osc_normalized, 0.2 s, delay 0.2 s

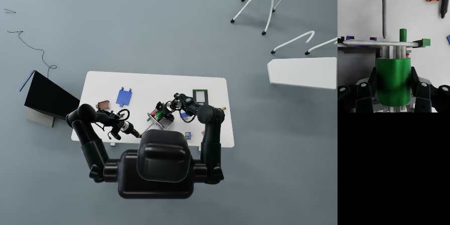R 368 13 155, -4 47 -88, 63 70 34, 49. L 225 151 96, -20 -48 -85, 58 65 -50, 16. Camera 10 -45 1283, 31 0 -95, 2 -100 1

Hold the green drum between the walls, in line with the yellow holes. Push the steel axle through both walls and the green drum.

[0.006, 0.013, -0.054, 0.000, 0.003, -0.011, 0.84, 0.000, 0.000, 0.000, 0.000, 0.000, 0.000, 1.00]
